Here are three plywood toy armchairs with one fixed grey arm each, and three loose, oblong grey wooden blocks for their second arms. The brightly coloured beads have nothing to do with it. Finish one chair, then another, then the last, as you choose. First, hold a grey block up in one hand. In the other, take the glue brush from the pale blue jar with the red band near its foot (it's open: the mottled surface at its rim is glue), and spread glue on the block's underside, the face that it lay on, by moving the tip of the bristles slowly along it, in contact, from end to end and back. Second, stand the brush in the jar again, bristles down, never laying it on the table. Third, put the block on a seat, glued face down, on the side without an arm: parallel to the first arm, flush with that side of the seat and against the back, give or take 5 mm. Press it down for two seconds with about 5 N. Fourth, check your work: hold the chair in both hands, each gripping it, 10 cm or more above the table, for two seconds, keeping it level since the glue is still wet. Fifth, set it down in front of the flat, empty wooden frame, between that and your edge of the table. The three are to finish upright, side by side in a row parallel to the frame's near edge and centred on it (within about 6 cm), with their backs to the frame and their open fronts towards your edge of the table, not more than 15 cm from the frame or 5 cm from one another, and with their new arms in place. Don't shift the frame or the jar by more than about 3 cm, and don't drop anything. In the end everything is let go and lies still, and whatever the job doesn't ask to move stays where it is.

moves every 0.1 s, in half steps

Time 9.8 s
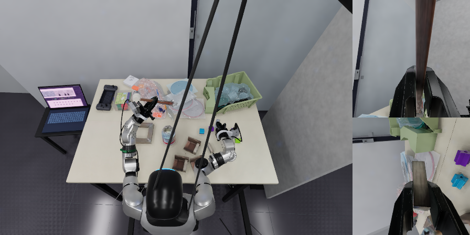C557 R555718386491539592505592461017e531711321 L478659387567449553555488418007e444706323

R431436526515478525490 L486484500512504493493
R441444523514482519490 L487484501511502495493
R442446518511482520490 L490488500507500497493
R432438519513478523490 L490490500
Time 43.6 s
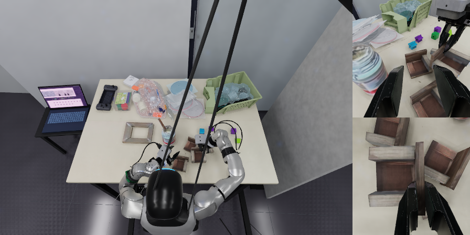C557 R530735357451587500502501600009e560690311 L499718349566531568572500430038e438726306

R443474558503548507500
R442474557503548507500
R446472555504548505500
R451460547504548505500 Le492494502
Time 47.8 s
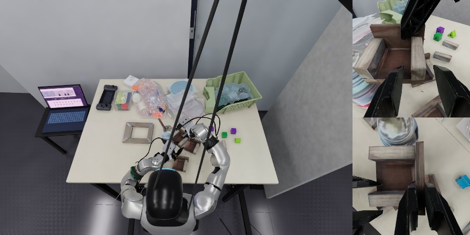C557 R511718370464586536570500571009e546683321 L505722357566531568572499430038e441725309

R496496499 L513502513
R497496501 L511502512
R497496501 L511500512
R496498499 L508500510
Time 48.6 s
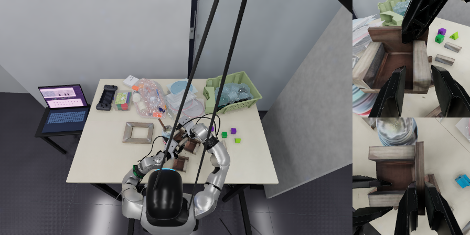C557 R511719370464586536571500571009e546683321 L507722359566531568572499431031e442725310

R496496499 L501500498500500500494
R494496501 L501500498500500500494
R494496501 L502500497500502500494
R494496501 L502500497500502500494
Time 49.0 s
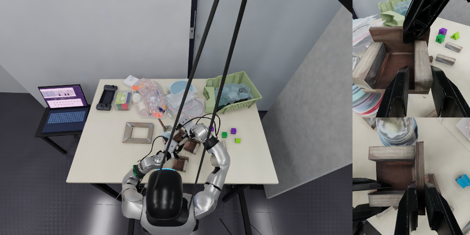C557 R511719370464586535571500571009e546683321 L507722360566531569573499431023e442725310

R494496501 L502500497500502500494
R494496501 L502498497500500500494
R496496499 L501500498500500500494
R496496499 L501500498500500500494
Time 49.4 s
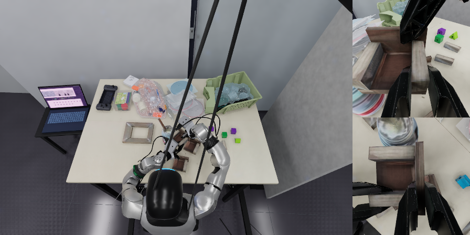C557 R511719370464586536570500571009e546683321 L507722359566531568572499430017e443725310

R496496499 L501498498500500500495
R496496499 L501498498500500500495
R496496499 L501500498500500500507
R496496499
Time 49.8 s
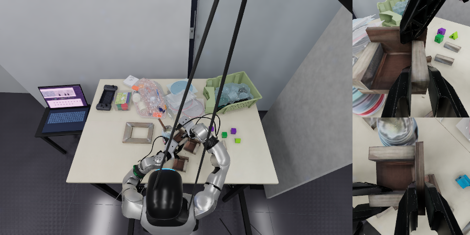C557 R511719370464586536570500571009e546683321 L508722359566531568572499431017e443725310

R496496499
R496496499
R496496499
R497496501
R497496501
R497496501
R496496499
R496496499
R497496501
R497496501
R497496501
R497498501
hold
R500500500
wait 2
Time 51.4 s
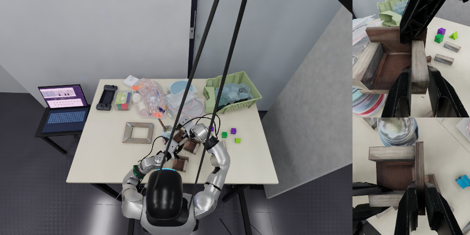C557 R511718370464586536570500571009e546684321 L508722359566531568572499431017e443725310

hold
hold
hold
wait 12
R500500500498502499531
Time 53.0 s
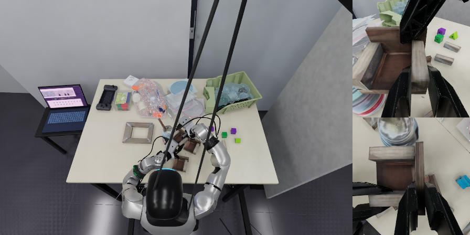C557 R511718370463586536570500571009e546684321 L508722359566531568572499431017e443725310

R500500500498502499531
R504504498498502496519 L502494501
R502506497 L502492501
R502506497 L502494501
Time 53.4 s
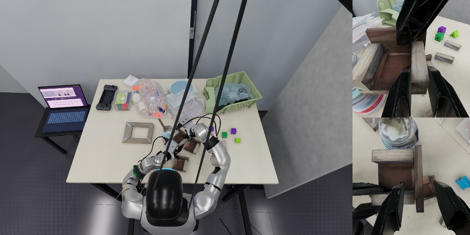C557 R511718370462585536570501571039e546683321 L507723359566532568572499431017e443725310

R501506498 L502494501
R501506498 L502494501
R508492491 L502494501
R515480486 L502494501
R530466477496498492495e516452480 L493498488503504499500
R542462471491496489495e515440474 L484504474503506499500
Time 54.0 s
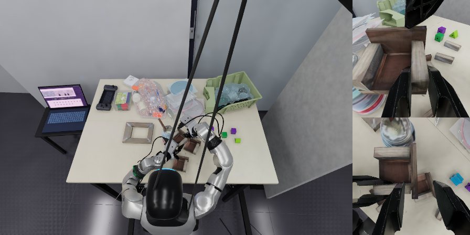C557 R514711368464585538570498572037e548679319 L507723358566531568572499430017e441725309

R534496460485490483494 L468510454501508498500
R520532456480486479495 L462512442501510498500
R512538462485484480500 L463508444502510497500
R499540458489482480500 L462504450502510497500
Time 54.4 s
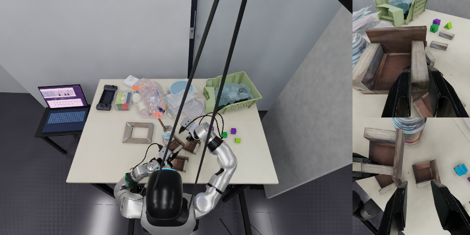C557 R516712362467590527563499578031e549674317 L500727350569532565569499428017e433727302

R485548451491478482500 L453502456502508497500
R477554445489478485500 L447502464504506498500
R473558448489474488500e499508504 L440496478505502496500
R473562450491472489500e497506505 L431492491507498497500
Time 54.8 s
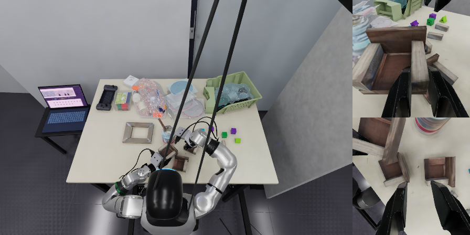C557 R511721353472594518548498588031e550676317 L489730343571533562567497425017e422723288

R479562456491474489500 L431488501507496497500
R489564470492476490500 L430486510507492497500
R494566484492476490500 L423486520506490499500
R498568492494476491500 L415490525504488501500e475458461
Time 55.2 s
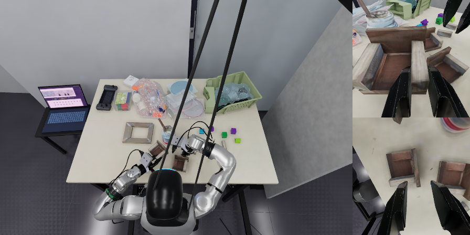C557 R508729348473596510535500594031e549678318 L478729343569531565569497428017e417718279

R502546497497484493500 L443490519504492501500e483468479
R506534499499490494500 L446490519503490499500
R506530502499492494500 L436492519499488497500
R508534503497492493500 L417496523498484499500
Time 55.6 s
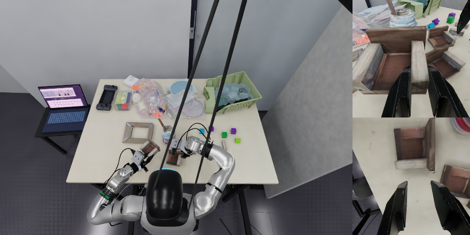C557 R508735348473596507526500596031e549681319 L467729347565531570573499432017e415713275

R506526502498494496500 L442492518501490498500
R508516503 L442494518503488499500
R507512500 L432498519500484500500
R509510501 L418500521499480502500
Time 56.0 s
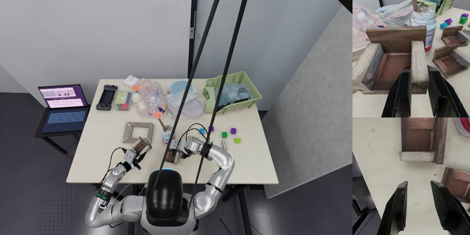C557 R507737348473596505523501597031e549682319 L454729350558530575579498439017e414712272

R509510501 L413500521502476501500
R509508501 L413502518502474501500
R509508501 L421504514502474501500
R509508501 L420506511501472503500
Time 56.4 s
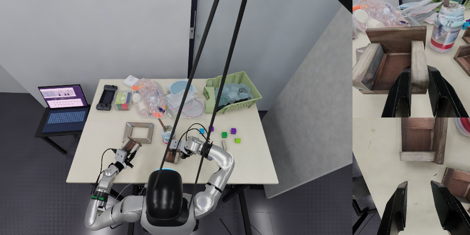C557 R507737348473596505522501597031e549682319 L441730353547530583587498452017e414712269

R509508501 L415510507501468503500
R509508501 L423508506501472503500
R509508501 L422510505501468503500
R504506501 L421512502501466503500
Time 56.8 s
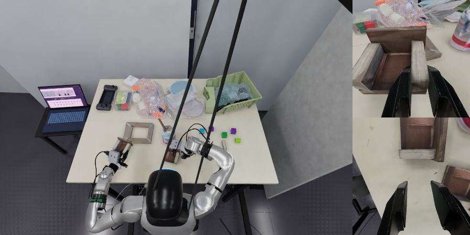C557 R508738348474596505523501597031e549682319 L428732354532531590594498467017e415713267

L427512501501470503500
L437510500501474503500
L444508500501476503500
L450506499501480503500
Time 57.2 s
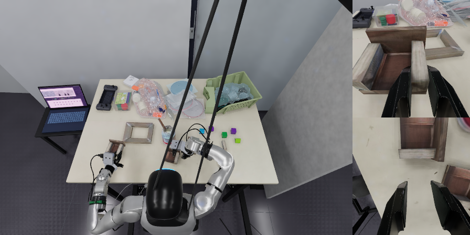C557 R508738348474597505524501597031e549682319 L419735354518531593598498482017e416714266

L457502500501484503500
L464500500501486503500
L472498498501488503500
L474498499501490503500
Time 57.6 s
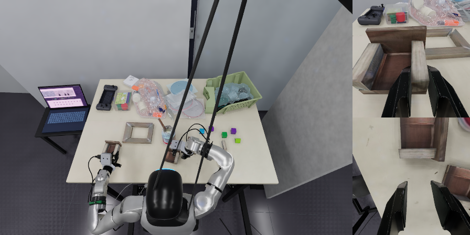C557 R508738348475597505524501597031e549682319 L415736354511531594599498489017e417715266

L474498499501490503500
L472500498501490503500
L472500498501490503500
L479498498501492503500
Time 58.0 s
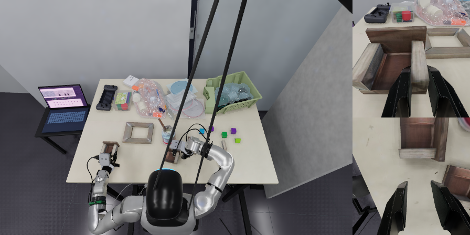C557 R508738348475597505524501597031e549682319 L412737354507531595600498493017e417716266

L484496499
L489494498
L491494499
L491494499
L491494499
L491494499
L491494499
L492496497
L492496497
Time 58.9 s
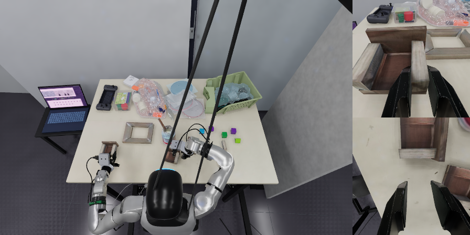C557 R508738348475597505524501597031e549682319 L411737354506531595600498495017e417716266

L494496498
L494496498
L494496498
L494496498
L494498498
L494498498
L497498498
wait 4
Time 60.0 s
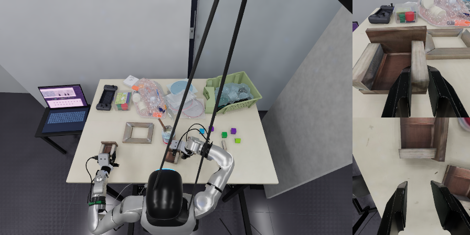C557 R508738348475597505524501597031e549682319 L410737354505531595600499495017e417716266

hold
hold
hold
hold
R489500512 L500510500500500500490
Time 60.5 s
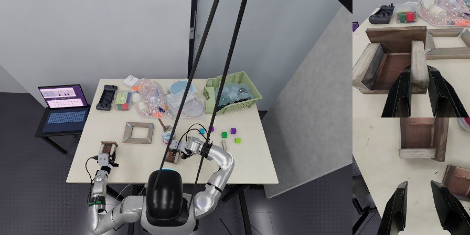C557 R508738348475597505524501597031e548682320 L410736354505531595600499495017e417716266

R480498523 L500518500
R462498542501504498500 L500536500
R452498557 L501550498
R463498550503506499500 L503544499
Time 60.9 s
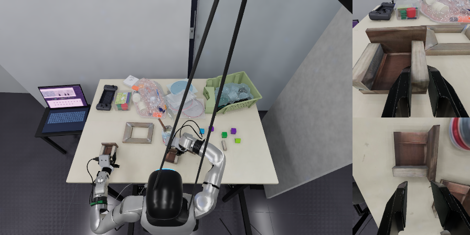C557 R500739354475597504524502597031e539683324 L409742354504531595600499496017e419718266

R476512546503508499500 L503548499
R476526539 L503554499
R478542529 L504554498
R494550520 L505546496
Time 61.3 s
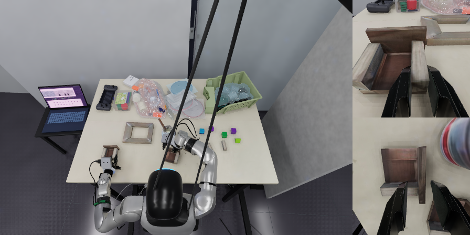C557 R495745359475597504526502596031e532687326 L409750354503531595600499497017e421722268

R499540512 L506530499
R499528509 L507522500
R501512506503500499469 L507512500500504500514
R502504504503500499469 L507508500498504499514
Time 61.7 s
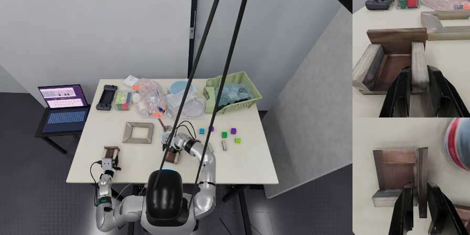C557 R495750360475597505527502596013e530691326 L409752354504530595600500496024e422723268

R502500504503500499484 L507506500498502499510
R501500503502500501492 L507508500
R501500503500500500492 L507508500
R501500503500500500492 L510508500
R502494501500498500492 L509506497
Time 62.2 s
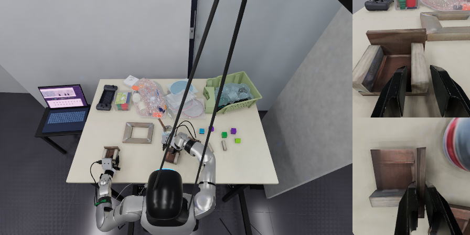C557 R495750360475597505527503596009e531691326 L409752354504530595600500496029e422723268

R503488499503494499492 L509502497
R505482496503484499492 L507498493
R508476496503476499492 L504490491
R509480494503464499492 L505482489
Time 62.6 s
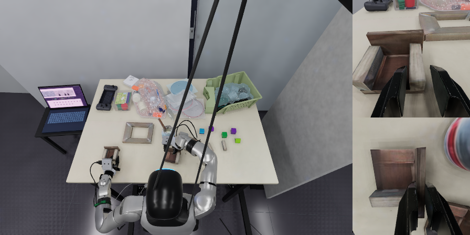C557 R496749359475597504521502598009e532689326 L409751353504531595600501495029e421722267

R511486491503458499492 L507476490
R512490489503454499492 L508470491
R511492488502452501492 L508464491501502496500
R511494488502450501492 L511460491499502494508
